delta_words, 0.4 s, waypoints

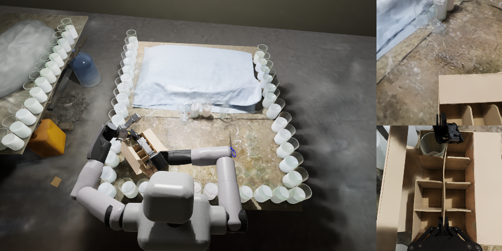R -204 1194 486, -29 88 38, 79 -1 62, 1. L -291 1194 645, 45 82 35, 61 0 -79, 1. Camera 1320, 2 85 52, 100 -2 0

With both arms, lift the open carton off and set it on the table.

R right 1 up 17 tipaway 0 close 1 L right 1 up 17 tipaway 0 close 1
